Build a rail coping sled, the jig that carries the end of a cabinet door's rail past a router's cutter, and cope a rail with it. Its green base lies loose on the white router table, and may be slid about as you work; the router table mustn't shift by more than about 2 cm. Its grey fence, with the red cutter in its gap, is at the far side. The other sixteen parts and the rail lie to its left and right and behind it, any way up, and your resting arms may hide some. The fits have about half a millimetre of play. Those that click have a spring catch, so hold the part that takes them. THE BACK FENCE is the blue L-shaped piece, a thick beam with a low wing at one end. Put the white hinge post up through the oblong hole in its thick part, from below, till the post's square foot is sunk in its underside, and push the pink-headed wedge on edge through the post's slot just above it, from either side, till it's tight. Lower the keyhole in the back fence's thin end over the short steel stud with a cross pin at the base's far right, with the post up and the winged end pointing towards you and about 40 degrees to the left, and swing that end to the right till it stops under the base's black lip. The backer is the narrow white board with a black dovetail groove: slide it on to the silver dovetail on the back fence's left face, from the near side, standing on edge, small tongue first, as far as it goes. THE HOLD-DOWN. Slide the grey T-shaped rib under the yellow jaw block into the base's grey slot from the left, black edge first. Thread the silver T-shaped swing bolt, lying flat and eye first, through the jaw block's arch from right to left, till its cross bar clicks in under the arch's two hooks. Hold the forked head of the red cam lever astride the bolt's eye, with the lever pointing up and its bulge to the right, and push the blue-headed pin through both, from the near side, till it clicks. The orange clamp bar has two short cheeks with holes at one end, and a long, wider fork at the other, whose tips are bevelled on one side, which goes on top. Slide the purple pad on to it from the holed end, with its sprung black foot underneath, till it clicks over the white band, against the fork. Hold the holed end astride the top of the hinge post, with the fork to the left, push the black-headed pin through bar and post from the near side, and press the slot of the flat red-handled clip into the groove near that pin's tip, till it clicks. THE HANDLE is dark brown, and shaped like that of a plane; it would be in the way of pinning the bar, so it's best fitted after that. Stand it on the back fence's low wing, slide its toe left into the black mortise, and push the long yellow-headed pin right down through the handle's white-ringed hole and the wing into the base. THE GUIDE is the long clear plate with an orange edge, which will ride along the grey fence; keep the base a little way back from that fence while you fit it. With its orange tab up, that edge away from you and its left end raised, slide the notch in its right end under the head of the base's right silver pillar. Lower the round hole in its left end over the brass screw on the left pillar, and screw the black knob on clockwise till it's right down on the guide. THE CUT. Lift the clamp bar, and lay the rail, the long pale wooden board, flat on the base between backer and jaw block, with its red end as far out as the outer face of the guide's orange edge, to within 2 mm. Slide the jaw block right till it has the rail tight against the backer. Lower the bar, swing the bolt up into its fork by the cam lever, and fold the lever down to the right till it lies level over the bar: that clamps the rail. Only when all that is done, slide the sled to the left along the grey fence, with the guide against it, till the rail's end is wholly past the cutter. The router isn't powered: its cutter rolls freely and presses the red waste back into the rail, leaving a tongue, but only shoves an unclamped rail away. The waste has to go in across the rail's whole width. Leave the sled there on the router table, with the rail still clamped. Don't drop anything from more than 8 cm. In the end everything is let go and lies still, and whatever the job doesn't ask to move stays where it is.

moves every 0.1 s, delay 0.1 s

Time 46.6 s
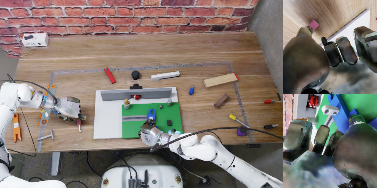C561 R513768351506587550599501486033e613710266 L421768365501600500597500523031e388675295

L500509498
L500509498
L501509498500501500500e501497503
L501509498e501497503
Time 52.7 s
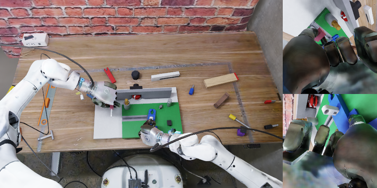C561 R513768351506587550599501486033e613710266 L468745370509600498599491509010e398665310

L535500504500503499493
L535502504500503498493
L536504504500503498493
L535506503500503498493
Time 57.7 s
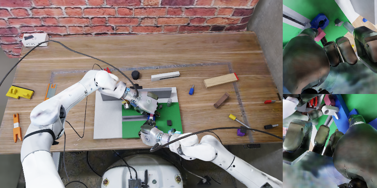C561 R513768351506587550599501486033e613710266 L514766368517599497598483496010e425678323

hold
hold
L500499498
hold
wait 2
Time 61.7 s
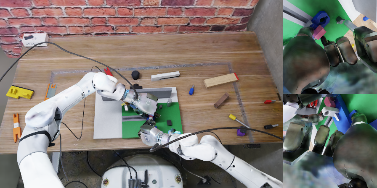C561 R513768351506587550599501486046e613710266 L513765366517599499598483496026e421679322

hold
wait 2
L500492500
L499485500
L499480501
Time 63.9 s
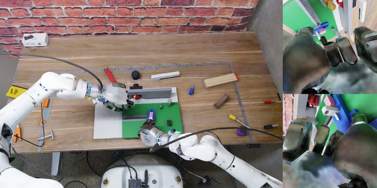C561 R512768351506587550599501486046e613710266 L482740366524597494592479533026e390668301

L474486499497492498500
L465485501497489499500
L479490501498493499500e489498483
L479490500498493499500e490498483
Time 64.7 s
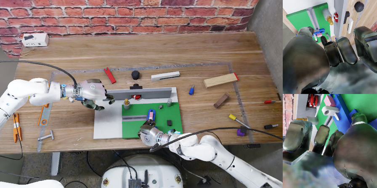C561 R512768351506587550599501486046e613710266 L462731365530595493580478555026e381662285

L473487498497491499500
L465484500497489498500
L479491500498494499500
L479491499497494499500
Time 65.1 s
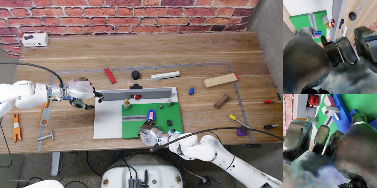C561 R512768351506587550599501486046e613710266 L452726364533594493573479565026e378659277

L473487498496491498500
L466486501497489499500
L478491501499493500500
L483494499500493500500e499522478
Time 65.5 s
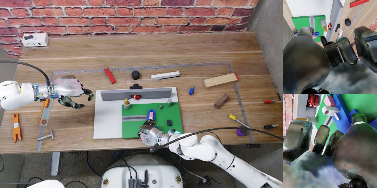C561 R512768351506587550599501486046e613710266 L442721364536593491566482573026e377658273

L483494496499493499500e499519477
L480494496498492499500e500515478
L481492497498493499500e500511481
L484495497498494499500e500507485
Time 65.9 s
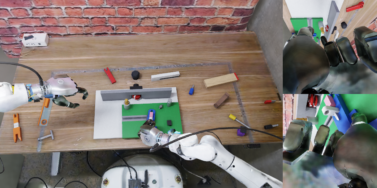C561 R512768351506587550599501486046e613710266 L437719364537593493561482577026e377663268

L489497498499496499500
L493499499499497499500
L492498500
L492497500499498500500
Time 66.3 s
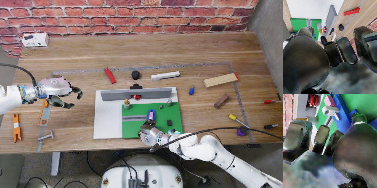C561 R512768351506587550599501486046e613710266 L432717363538592493556483581026e377664264

L493496500499498499500e500507495
L496498500e500508496
hold
hold
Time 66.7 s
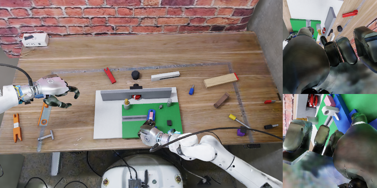C561 R512768351506587550599501486046e613710266 L430717363539592493554483582026e377665263

hold
hold
R502486512501500499500
R503471524
R504474528
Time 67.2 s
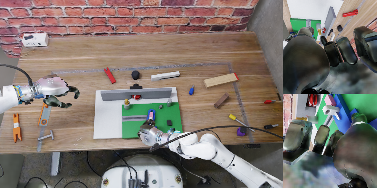C561 R512766352506587548599500487046e613710267 L430717363539592493554483582026e377666263

R504488522503500499500
R504501512
R502501508
R502503506
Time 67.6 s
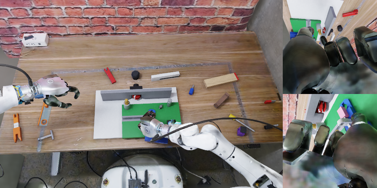C561 R513761359506586551599500487046e612710272 L430717363539592493554483582026e377666263

R501505505
R502506505
R501503504
R501501503500501499460
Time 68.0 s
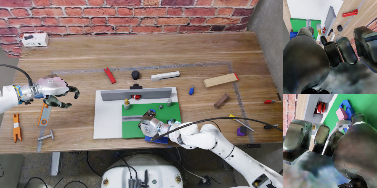C561 R513763360506586550599500488046e611710273 L430717363539592493554483582026e377666263

R500499503500501500460
R501499503500500500482
R501499502500500500488
R502499502501500500488
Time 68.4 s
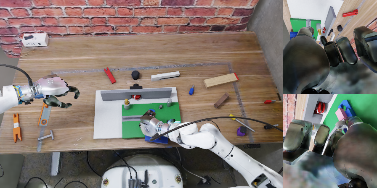C561 R513763361507586550599500487016e611711273 L430717363539592493554483582026e377666263

R502499502501501500488
hold
hold
hold
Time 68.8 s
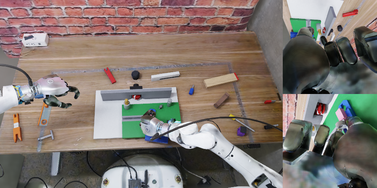C561 R513763361507586551599500487016e611711273 L430717363539592493554483582026e377666263

hold
R499494500
R499488500
R499484501
R500483502
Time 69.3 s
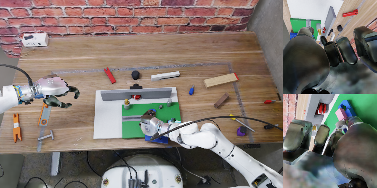C561 R513761360507586550599500487016e611711273 L430717363539592493554483582026e377666263

R503482507500507500490
R506482512500514500490
R505485514500517500490
R504489512500517501490
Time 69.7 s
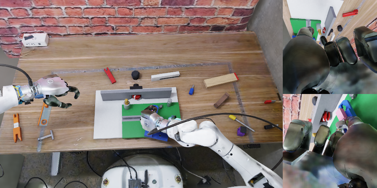C561 R515754364514586548596499473016e607713274 L430717363539592493554483582026e377666263

R503497511499516501490
R503504509499515501490
R501506505499510501490
R500507503499507501490e492505500
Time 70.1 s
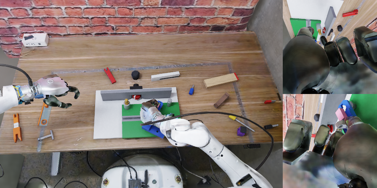C561 R517753369524587544588500452016e599719274 L430717363539592493554483582026e377666263

R501507503499507500490
R502507503499506500490
R500506504500506500490
R502507504500506500490
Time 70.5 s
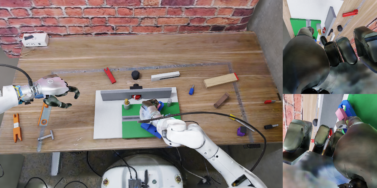C561 R518755370528587541583500444016e596721274 L430717363539592493554483582026e377666263

R500507501499504500490
R500504500
hold
hold
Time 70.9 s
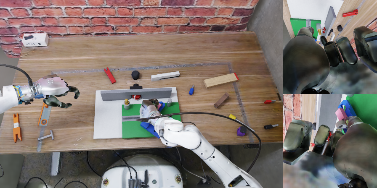C561 R518757371530587539580499440016e593723274 L430717363539592493554483582026e377666263

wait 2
R501503501
R501505501500501500490
R500505500
R498505499
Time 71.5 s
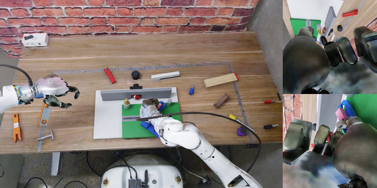C561 R519758372530587539579499439016e593723274 L430717363539592493554483582026e377666263

R498503498
R499502498
R500502498
R500501498
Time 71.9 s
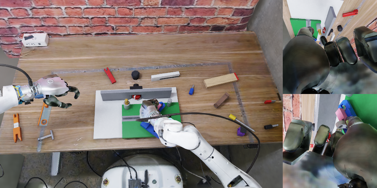C561 R519758371530587539579499439016e593723273 L430717363539592493554483582026e377666263

R501501499
hold
R501501500
R500502501
R500502500
R499502499
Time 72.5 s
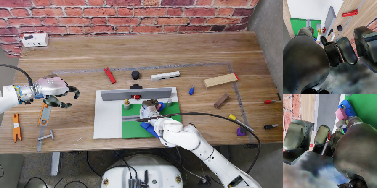C561 R519759371530587539579499439016e593723273 L430717363539592493554483582026e377666263

hold
R500502499
R501503499
R500504499
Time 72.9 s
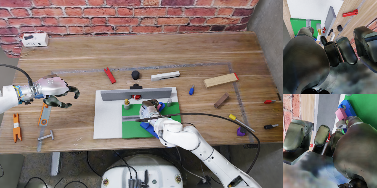C561 R518759371530587539580500439016e593723273 L430717363539592493554483582026e377666263

R501505499
R501507499
R501508499
R501508499
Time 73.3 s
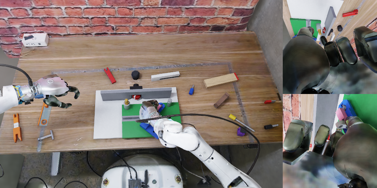C561 R518761371530587539580500439016e593723272 L430717363539592493554483582026e377666263

R501505499
R501503499
hold
hold
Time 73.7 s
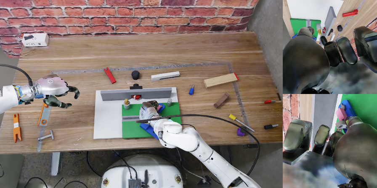C561 R518762371530587539580500439016e593723272 L430717363539592493554483582026e377666263

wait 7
R500501500
hold
hold
hold
R500507500
R500508500
R501507499
R501507499
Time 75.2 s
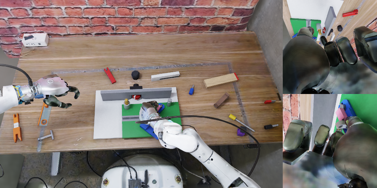C561 R518763372530587540580501439016e594723271 L430717363539592493554483582026e377666263

R501506498
R501504498
R501504498
R501504498
R501505498
R501506498
R500500500500500500490
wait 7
R502501498499494499490
R505501496499487498490
R507500496499485498490
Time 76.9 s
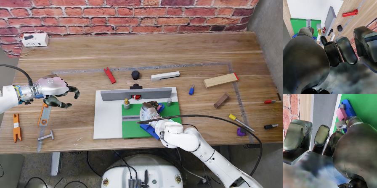C561 R519763371528587541583500444015e596722272 L430717363539592493554483582026e377666263

R508500496499485499490
R508500496499485499490
R508500497500484499490
R509500497500484499490
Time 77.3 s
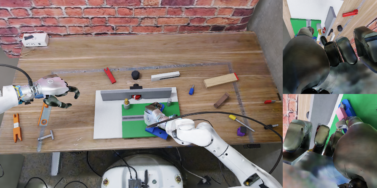C561 R521763370519587545593499464015e607714274 L430717363539592493554483582026e377666263

R509500498500485499490
R509500499500485499490
R509501499500485500490
R509501499500486500490
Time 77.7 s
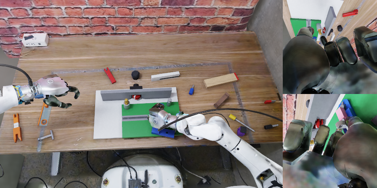C561 R524763369509587549599498485015e615706276 L430717363539592493554483582026e377666263

R508500500500487499490
R506500500500490499490
R505501500500493499490
R504501500500494499490
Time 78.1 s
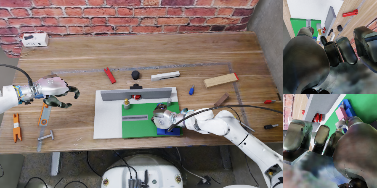C561 R526763369500587549600498502015e619699278 L430717363539592493554483582026e377666263

R504501501500495500490
R504501501500495500490
R504501501500496499490
R503500501
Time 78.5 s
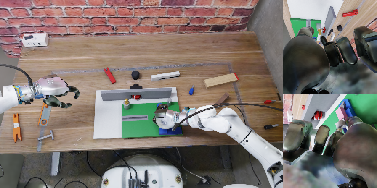C561 R527763369496587549600499510015e620697279 L430717363539592493554483582026e377666263

hold
hold
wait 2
R501501500500500500519
R501501500500500500519
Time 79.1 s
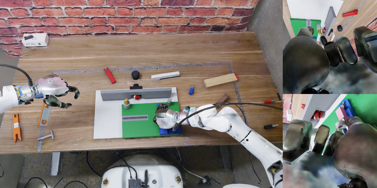C561 R527763369496587549599498511016e620697280 L430717363539592493554483582026e377666263

R501500500500500500512
R498499499
R498499499
R498499499
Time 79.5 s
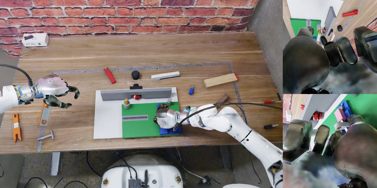C561 R528763369497587549599497510029e620696280 L430717363539592493554483582026e377666263

R498499499
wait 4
R500493499
R500485498
R502482498
